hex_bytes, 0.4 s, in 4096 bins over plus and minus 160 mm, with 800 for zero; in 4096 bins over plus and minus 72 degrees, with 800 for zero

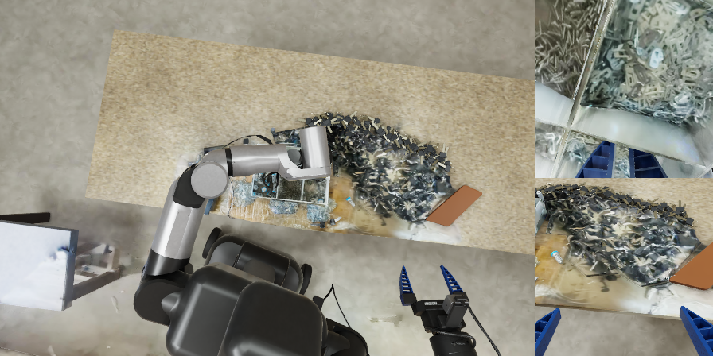R 428 861 -192, -3 57 82, 100 2 2, 102. L 153 1006 125, 13 99 4, -32 0 95, 11. Camera 1034, 0 100 8, 100 0 0

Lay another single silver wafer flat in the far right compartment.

8008008008008008000009256CC5277F67EB7C3D39
